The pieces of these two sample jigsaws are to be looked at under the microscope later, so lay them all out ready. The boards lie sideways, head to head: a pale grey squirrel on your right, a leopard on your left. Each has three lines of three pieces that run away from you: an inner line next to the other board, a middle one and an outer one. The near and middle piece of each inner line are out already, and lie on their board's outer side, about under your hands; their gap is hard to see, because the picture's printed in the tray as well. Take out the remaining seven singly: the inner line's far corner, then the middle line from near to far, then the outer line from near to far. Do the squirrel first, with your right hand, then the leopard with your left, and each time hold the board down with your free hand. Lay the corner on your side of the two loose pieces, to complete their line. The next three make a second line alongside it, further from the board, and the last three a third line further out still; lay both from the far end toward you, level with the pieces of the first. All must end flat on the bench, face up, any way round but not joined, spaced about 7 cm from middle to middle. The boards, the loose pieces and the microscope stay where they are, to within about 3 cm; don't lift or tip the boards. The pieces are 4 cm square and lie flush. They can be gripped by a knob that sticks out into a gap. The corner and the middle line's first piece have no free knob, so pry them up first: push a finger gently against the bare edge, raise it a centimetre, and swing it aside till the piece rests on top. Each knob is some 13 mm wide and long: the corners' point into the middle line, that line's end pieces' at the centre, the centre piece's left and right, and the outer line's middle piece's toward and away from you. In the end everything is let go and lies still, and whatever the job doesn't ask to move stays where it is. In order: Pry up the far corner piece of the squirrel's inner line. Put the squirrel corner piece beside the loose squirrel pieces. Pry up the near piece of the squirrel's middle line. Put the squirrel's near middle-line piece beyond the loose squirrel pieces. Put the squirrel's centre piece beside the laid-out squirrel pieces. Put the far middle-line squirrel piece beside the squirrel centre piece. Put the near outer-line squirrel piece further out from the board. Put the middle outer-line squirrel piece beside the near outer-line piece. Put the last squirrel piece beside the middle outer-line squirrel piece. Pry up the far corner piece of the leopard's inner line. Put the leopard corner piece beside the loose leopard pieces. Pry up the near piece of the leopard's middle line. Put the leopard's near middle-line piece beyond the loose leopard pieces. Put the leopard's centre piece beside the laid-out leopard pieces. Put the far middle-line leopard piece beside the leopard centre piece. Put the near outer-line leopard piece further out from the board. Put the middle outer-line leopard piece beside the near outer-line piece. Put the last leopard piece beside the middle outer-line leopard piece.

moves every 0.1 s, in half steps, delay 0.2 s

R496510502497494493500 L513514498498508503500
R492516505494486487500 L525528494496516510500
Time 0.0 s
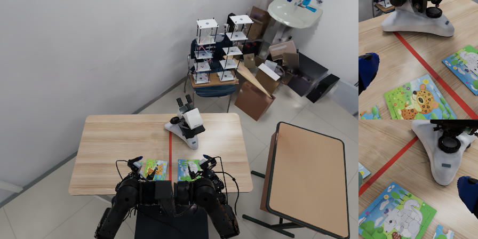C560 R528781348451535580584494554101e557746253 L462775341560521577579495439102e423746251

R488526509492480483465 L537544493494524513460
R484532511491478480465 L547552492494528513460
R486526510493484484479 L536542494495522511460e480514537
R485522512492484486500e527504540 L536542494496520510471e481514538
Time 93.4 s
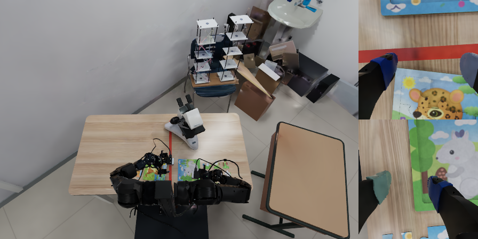C560 R525820326441581506511500599040e577738291 L488821347555584501494506400065e425755312

R449498503500502507500 L476502523503506514500
R447498505501502510500 L485506512503506511500
R437502506499504509500 L483510508501506514500
R422500508500506512500 L480510513502506515500
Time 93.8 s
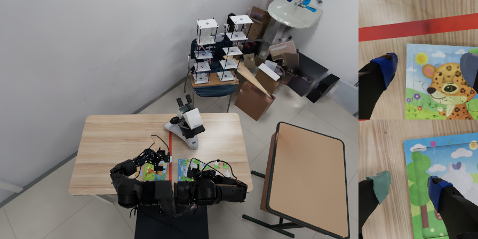C560 R512820328436576509514500599040e574744292 L480823352543590500488506401065e425753316

R447498505500504507500 L488506509501506510500
R450502505500502507500 L496510502
R439508507502504508500 L501514498
R423508507501506510500 L502516497
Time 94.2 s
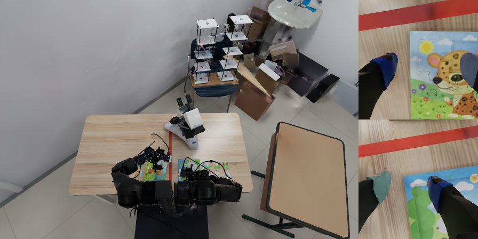C560 R501820330432572512517500599040e570749293 L477824354536593500486506401065e426753317

R448506501499502506500 L502510497
R450506502500502507500 L502504497
R446508507500504507500 L504502498
R441506504499504509500 L504502498
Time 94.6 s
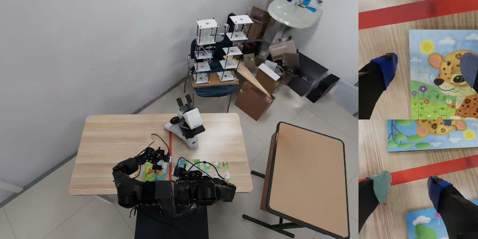C560 R490821331428568514520501598040e564755294 L477826354536593500485505401065e427753318

R453504504500504507500 L502502497
R464506501501502506500
R469508500501502506500
R476506501
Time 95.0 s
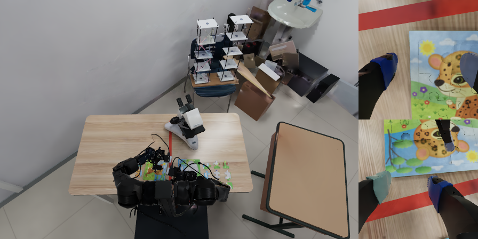C560 R480822333425564517523502597040e558759295 L477826354536593500485505401065e428753318

R481506500500502504500
R484504499
R489504498
R495508497
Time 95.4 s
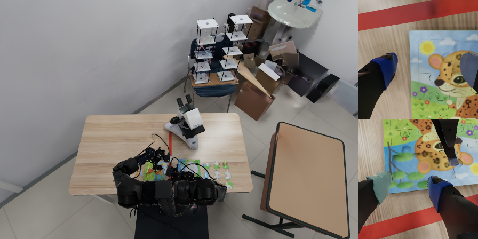C560 R476823333423562518525502597040e554761295 L477826354536593500485505401065e428753318

R498514499
R501518498
R499510497
R499504497
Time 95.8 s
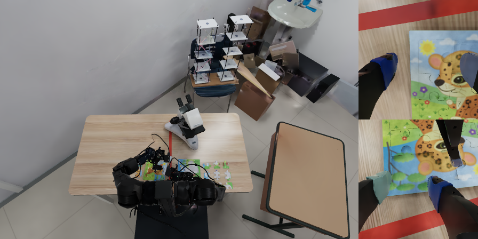C560 R475824333423561519525502597040e553762296 L477826354536593500485506401065e428753318

hold
hold
R499510497 L503510499
R501518498500496500500 L508518498
R501516498 L506518499
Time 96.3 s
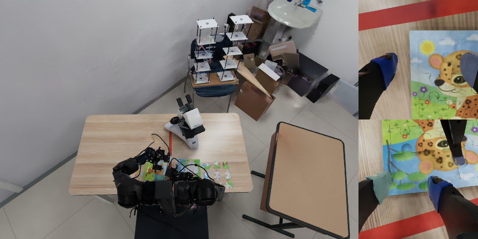C560 R475826333423561518525502597040e552762296 L477827354536593500484506401065e428754318

R502512501 L501516498
R512518491 L497510501
R523528481 L498506499
R526530481
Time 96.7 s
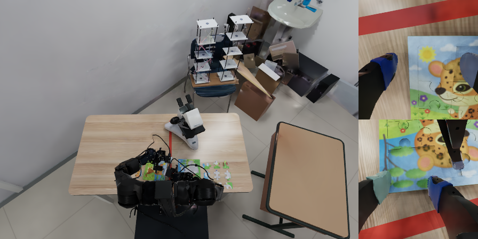C560 R475828333422560518524502597040e551763297 L478830354536593499484505401065e430754318

R530534478497500493500
R535540477496500491500
R537544474494500487500
R540548473493498484500
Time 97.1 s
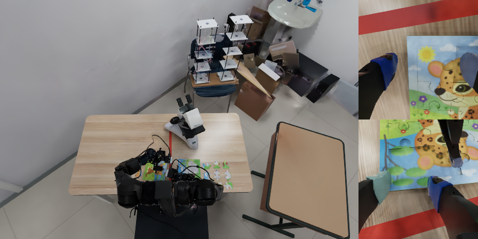C560 R476828333419555520524501597040e550763296 L478830354536593499484505401065e430754318

R544550471493498481500
R547554470492498479500e502502482
R550558468492498479500e503502480
R554560465491498476500
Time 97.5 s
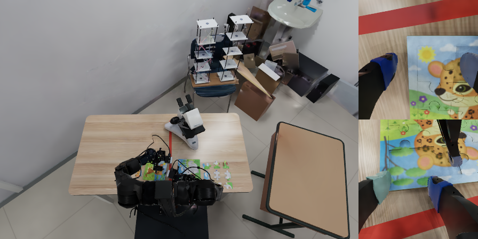C560 R476828333417551521525500597040e550763296 L478830354536593499484505401065e430754318

R554560465491498473500
R552560466491498473500
R552560466491496473500
R552560466491496473500
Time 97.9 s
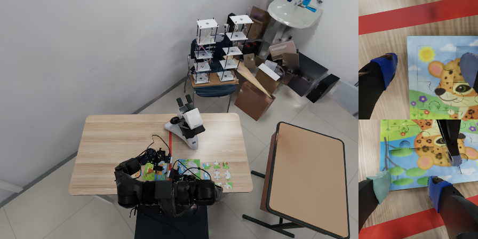C560 R476828333416549522526500597040e549764295 L478830354536593499484505401065e430754318

R552560466489496472500
R552560466489496472500
R552560466490496470500
R552560466490496470500
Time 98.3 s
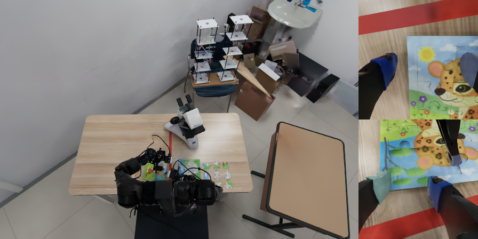C560 R476828333416549523526500597040e549764295 L478830354536593499484505401065e430754318

R552560466489496472500 L501500506
R552560466489496472500 L502500513
R553560467490496470500 L501498514
R552560466490496470500 L499498513
R552560466489496472500 L496498510
R552560466489496472500 L496498507
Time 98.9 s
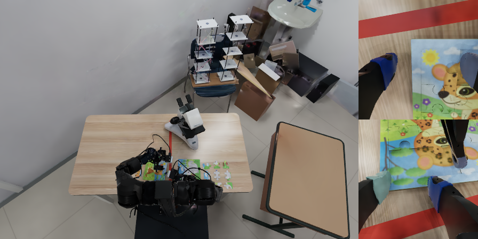C560 R476828333416549523526500597040e549764295 L479830355537593499485505401065e431754319

R552560466490496470500 L496498507
R552560466490496470500 L496498507
R552560466489496472500 L496498507
R552560466489496472500 L497498505
R552560466490496470500 L497498505
R552560466490496470500 L497498505
R552560466489496472500 L498498508
R552560466489496472500 L499498509
R552560466490496470500 L500496507
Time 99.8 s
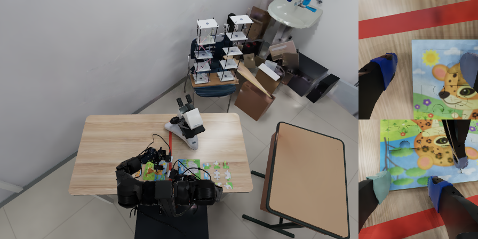C560 R476828333416549523526500597040e549764295 L479830355537593498484504401065e432754320

R552560466490496470500 L499496506
R552560466489496472500 L501492506
R552560466489496472500 L504490505
R552560466490496470500 L507486504
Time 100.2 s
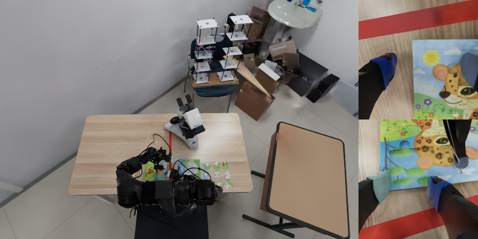C560 R476828333416549523526500597040e549764295 L479830355536593498484504401066e432754320

R552560466490496470500 L507484504
R552560466489496472500 L507482507
R552560466489496472500 L507482507
R552560466490496470500 L506486506500488496500
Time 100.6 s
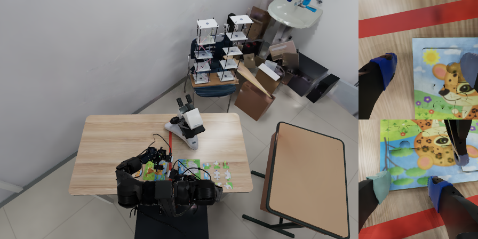C560 R476828333416549523526500597040e549764295 L479829355534594498483504401066e431754319

R552560466490496470500 L506490506501480494500
R552560466489496472500 L507494504501472494500
R552560466489496472500 L507494504500466496500
R552560466490496470500 L507492504502466497500
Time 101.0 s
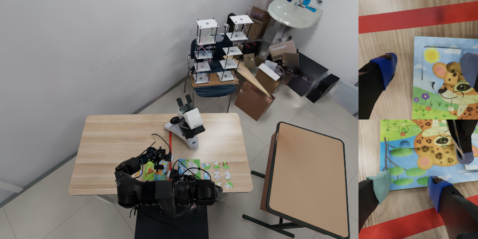C560 R476828333416549522526500597040e549764295 L479828355534594501492504400066e430755318

R552560466490496470500 L505492503503466495500
R552560466489496472500 L505496503501480494500
R552560466489496472500 L506502501500492496500
R552560466490496470500 L508504495
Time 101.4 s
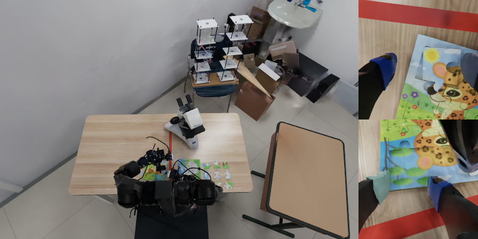C560 R476828333416549522526500597040e549764295 L479827355533594509513505401066e429757314

R552560466490496470500 L505506491
R552560466489496472500 L507502485
R553560467489496472500 L509500482
R552560466490496470500 L511494479
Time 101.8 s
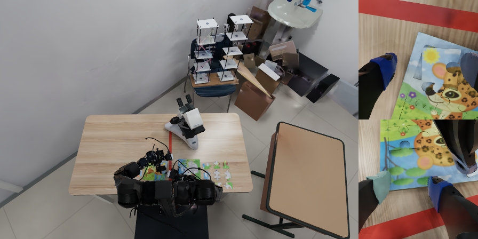C560 R476828333416549522526500597040e549764295 L479828355533594511516506402066e429758313

R552560466490496470500 L507490481
R552560466489496472500 L498486485496502495460
R552560466489496472500 L488486485494502494460
R552560466490496470500 L473492486493500496470
